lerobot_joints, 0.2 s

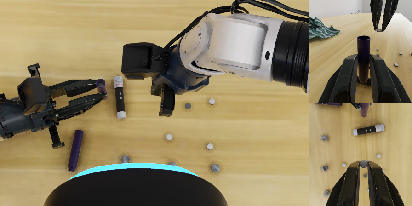R joints -85 -44 89 -10 72 51 21, 254 -9 93, 3 35 -94, 100 -5 1, 8. L joints -11 37 -41 35 -47 -38 -62, 257 70 69, 33 -95 0, -95 -33 1, 12. Camera 0 1 842, 30 -1 -95, 1 -100 1
{"right_j1.pos": -84.6, "right_j2.pos": -44.0, "right_j3.pos": 89.2, "right_j4.pos": -10.1, "right_j5.pos": 72.3, "right_j6.pos": 51.0, "right_j7.pos": 20.7, "right_grip.pos": 9, "left_j1.pos": -11.4, "left_j2.pos": 36.8, "left_j3.pos": -41.2, "left_j4.pos": 35.1, "left_j5.pos": -47.3, "left_j6.pos": -37.5, "left_j7.pos": -61.7, "left_grip.pos": 15}

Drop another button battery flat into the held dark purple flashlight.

{"right_j1.pos": -88.0, "right_j2.pos": -38.1, "right_j3.pos": 85.7, "right_j4.pos": -5.1, "right_j5.pos": 77.7, "right_j6.pos": 55.2, "right_j7.pos": 20.1, "right_grip.pos": 4, "left_j1.pos": -11.4, "left_j2.pos": 36.8, "left_j3.pos": -41.2, "left_j4.pos": 35.1, "left_j5.pos": -47.3, "left_j6.pos": -37.5, "left_j7.pos": -61.7, "left_grip.pos": 0}
